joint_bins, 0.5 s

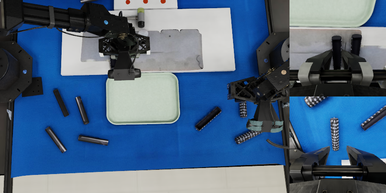R joints 35 -19 56 1 52 -52, -116 -304 66, -1 1 -100, 6 100 1, 41. L joints 6 21 14 -1 56 96, 39 60 36, -1 0 -100, -1 100 0, 18. Camera -268 10 925, 19 -1 -98, -4 -100 0

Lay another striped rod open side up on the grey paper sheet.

129 131 130 128 123 128 169 127 129 128 129 127 127 17
